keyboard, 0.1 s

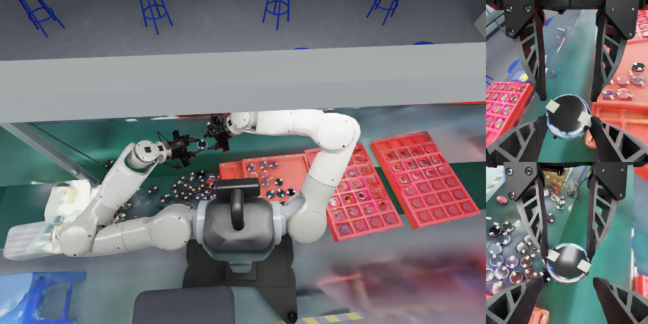R -142 887 555, -66 75 3, -34 -33 88, 51. L -183 891 542, 67 56 48, 35 34 -88, 38. Camera 1253, 0 89 46, 100 0 0

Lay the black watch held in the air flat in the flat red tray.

R> a1 r1 L> d1 r1 w1 x38
